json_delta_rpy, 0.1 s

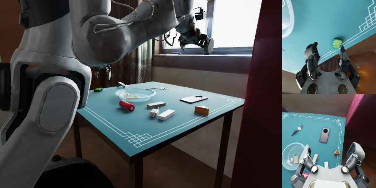R 456 -248 266, 80 12 -58, 14 -99 -2, 121. L 259 299 90, -12 -14 -98, -77 64 0, 68. Camera -192 -656 259, 61 75 -25, 78 -63 0

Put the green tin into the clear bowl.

{"left": {"position": {"x": -0.7, "y": 5.5, "z": -0.5}, "rotation": {"roll": 0.1, "pitch": -0.1, "yaw": -0.6}, "grip": 0.55}}
